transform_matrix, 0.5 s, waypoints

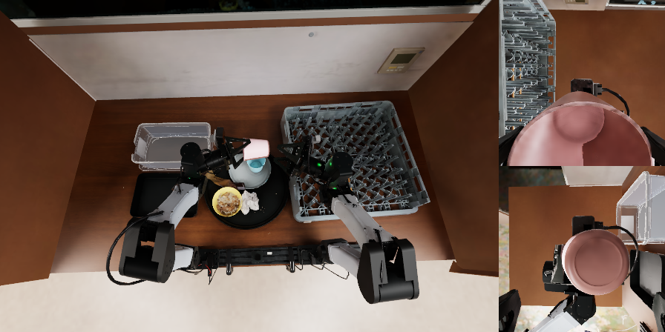R 316 -76 257, 42 91 0, -2 1 -100, 93. L 347 29 251, 35 -94 -2, 3 -1 100, 75. Camera 35 25 895, 36 0 -93, -4 -100 -1
right matrix: 0.907 -0.015 0.421 0.316 -0.421 0.006 0.907 -0.076 -0.016 -1.000 -0.001 0.257; gripper: 0.093
left matrix: 0.938 0.032 0.346 0.347 0.346 -0.007 -0.938 0.029 -0.028 0.999 -0.018 0.251; gripper: 0.075

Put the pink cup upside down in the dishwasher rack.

right matrix: 0.905 -0.022 0.424 0.340 -0.424 0.006 0.906 -0.036 -0.022 -1.000 -0.004 0.247; gripper: 0.094
left matrix: 0.938 0.025 0.346 0.347 0.346 -0.009 -0.938 0.029 -0.021 1.000 -0.017 0.252; gripper: 0.035
